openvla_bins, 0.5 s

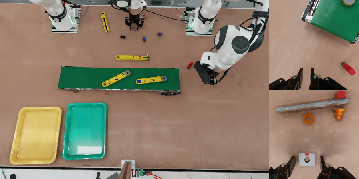R -3 -474 1238, -1 32 95, 99 13 -4, 55. L 403 -65 948, -1 31 95, -40 -87 28, 20. Camera 1036, 1 -32 -95

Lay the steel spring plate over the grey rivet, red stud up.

127 127 127 128 128 129 42 128 128 128 128 128 128 57
